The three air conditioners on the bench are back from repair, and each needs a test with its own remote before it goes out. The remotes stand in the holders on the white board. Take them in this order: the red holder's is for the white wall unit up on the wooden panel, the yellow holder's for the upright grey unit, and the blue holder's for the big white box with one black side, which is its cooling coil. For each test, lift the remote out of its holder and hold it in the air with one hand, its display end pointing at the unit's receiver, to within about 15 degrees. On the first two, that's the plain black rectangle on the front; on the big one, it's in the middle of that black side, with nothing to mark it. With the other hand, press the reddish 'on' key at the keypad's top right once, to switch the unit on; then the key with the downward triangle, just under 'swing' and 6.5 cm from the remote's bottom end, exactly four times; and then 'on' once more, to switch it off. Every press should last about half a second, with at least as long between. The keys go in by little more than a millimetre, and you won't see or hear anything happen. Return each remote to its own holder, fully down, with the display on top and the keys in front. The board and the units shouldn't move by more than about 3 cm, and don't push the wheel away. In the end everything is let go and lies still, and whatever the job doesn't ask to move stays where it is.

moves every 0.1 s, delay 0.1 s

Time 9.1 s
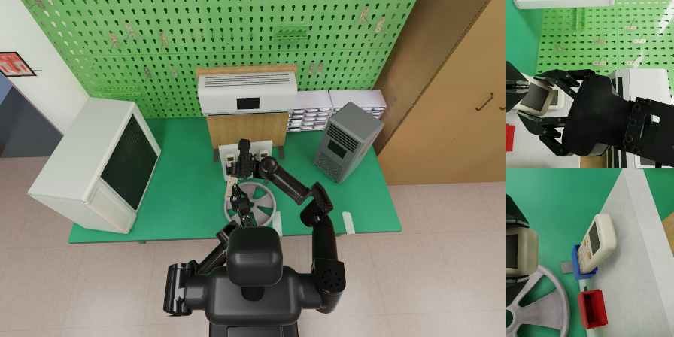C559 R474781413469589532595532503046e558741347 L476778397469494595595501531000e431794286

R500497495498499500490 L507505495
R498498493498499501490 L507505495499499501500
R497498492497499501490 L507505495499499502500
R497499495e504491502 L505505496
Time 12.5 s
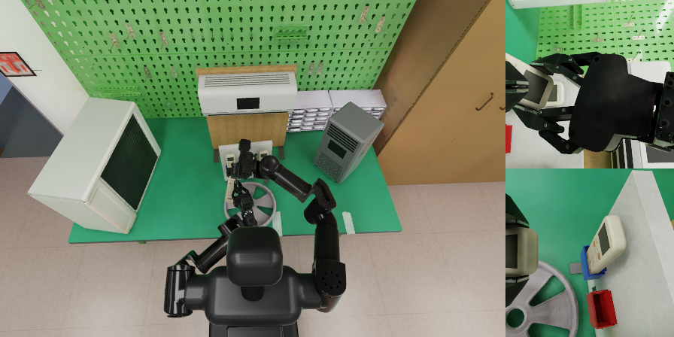C559 R474779410468590528594533503046e560737348 L477779403468494594594505532000e429792295

hold
L500501501
L500501502
L500502502
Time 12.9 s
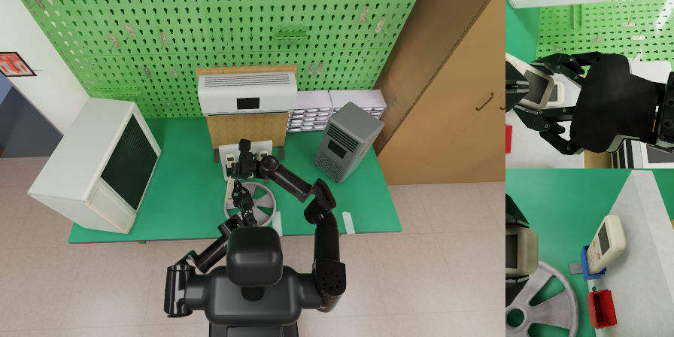C559 R474779411468590528594533503046e560737348 L477779403468494595594505532000e429792295

L500500500
hold
hold
hold
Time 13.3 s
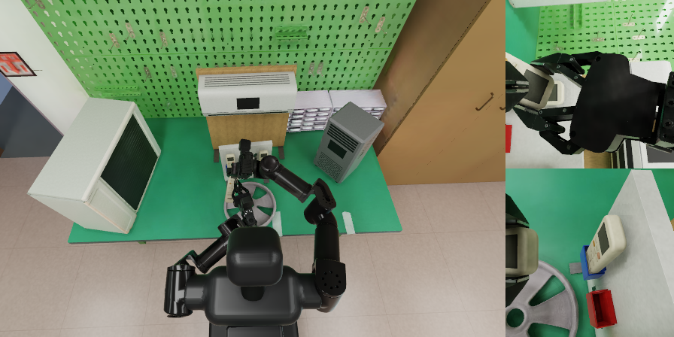C559 R474779411468590528594533503046e560737348 L477779403468494595595505532000e429792295

L501498498
L502495496498499500500
L497501489
L493507485501500499500
L492512485
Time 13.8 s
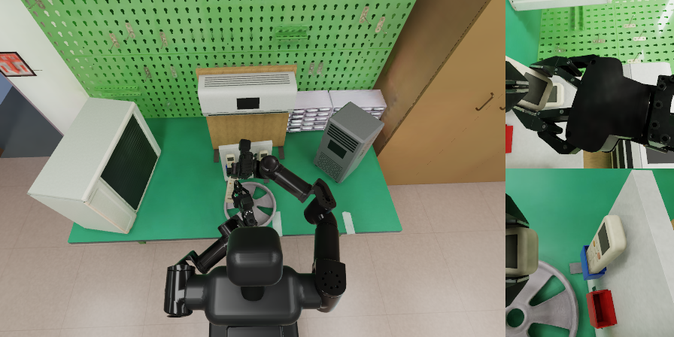C559 R474779410468590528594533503046e560737348 L476779400467495594594505533000e428792294

L494511488
L497505493
L497504494501501500500
L497504493
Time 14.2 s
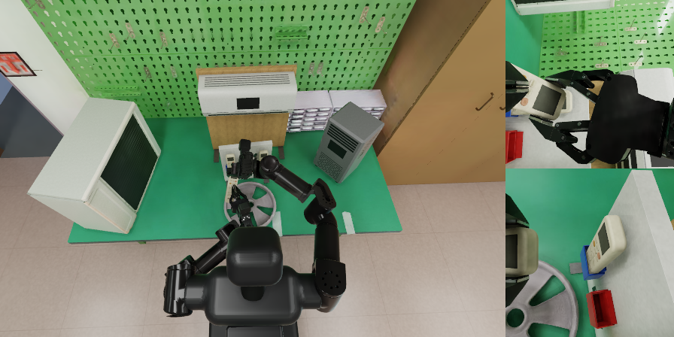C559 R474779410468590528594533503046e560737348 L474782396468494594594505533000e425793290

L497506493
L498504494
L498504494e501502489
L497504494e501502488
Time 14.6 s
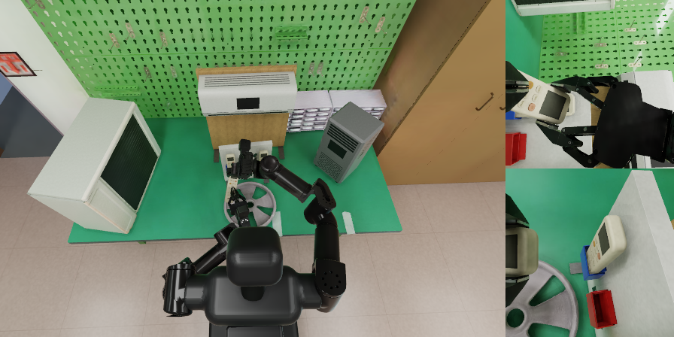C559 R474779410468590528594533503046e560737348 L473784394468493595595505532000e424793288

L498504495
L499501498
hold
hold
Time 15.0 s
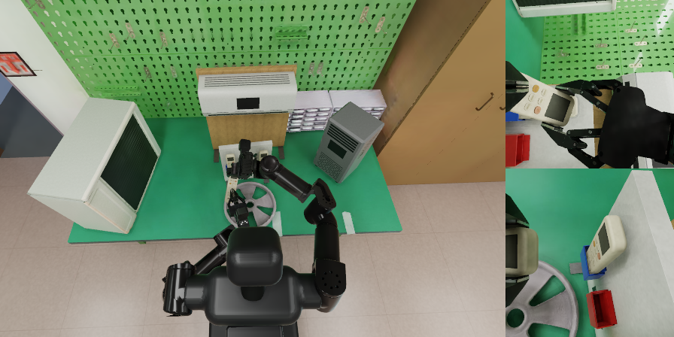C559 R474779410468590528594533503046e560737348 L473785393468494595595505532000e424793286

hold
L499503503502501500500
L498506506
L498506505
L499501503
hold
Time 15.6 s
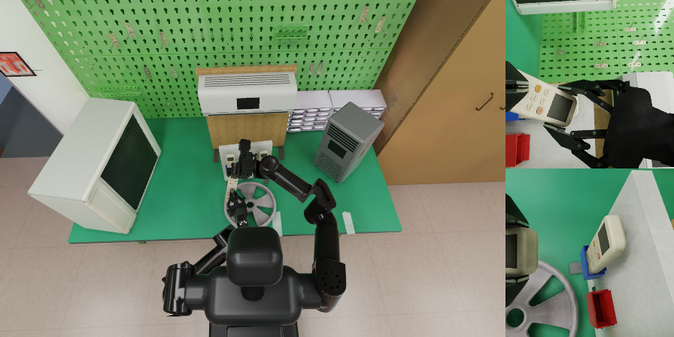C559 R474779411468590528595533503046e560737348 L472786394469492595595504531000e423793286

hold
L501497499502500500500
L502495496
L502497496
L501499497
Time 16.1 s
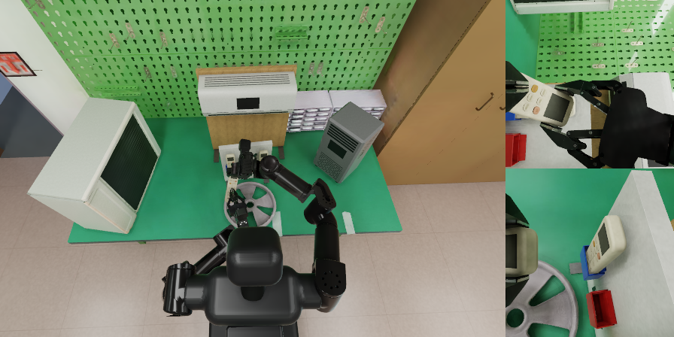C559 R474779411468590528594533503046e560737348 L472785394469490595595504531000e423793286

L500501498
L500501498
L500504501
L499507504
L499505504
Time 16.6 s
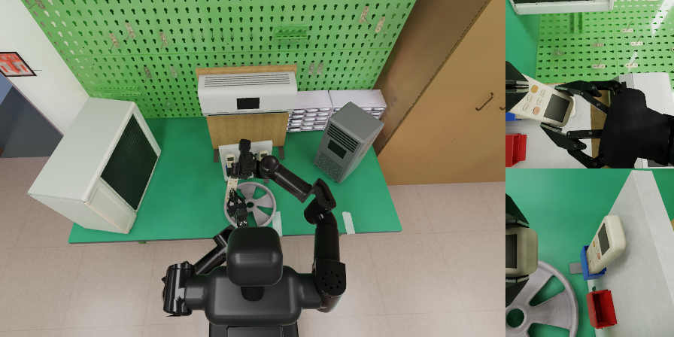C559 R474779410468590528594533503046e560737348 L472786394469491595595504531000e423793286

L500501502
hold
hold
L501497498502501500500
L502495496
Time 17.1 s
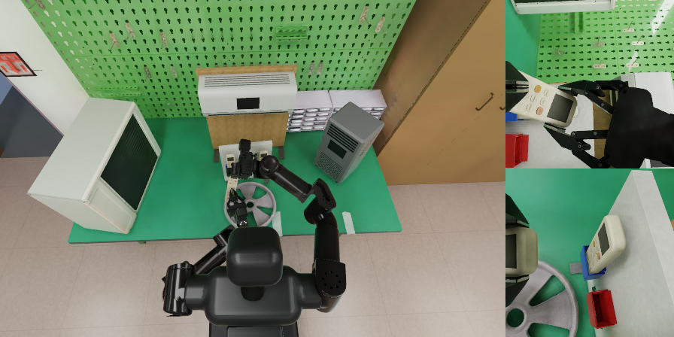C559 R474779410468590528594533503046e560737348 L472786394469490595595503531000e423793286

L501497496
L501499497
L500501498
L500501498
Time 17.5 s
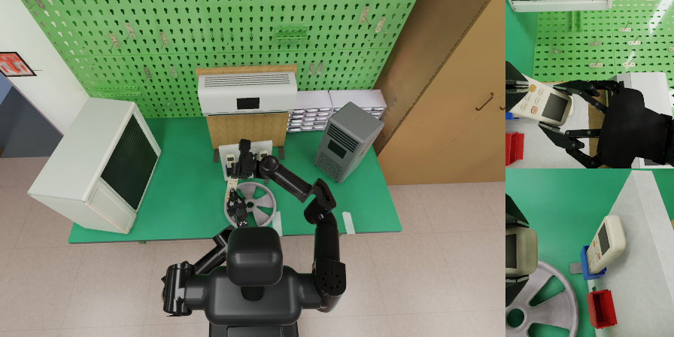C559 R474779410468590528594533503046e560737348 L472785394470489595595503531000e423793286

L499504501
L498507504
L499505504
L500501502
hold
